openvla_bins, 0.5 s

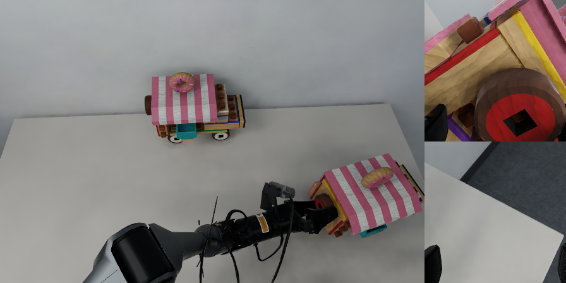R 476 246 596, 61 3 79, 56 69 -45, 79. L 242 149 706, 96 -22 17, 18 1 -98, 73. Camera 800, 0 -54 -84

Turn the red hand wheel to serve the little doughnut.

128 128 128 128 128 128 203 129 130 128 128 128 128 190
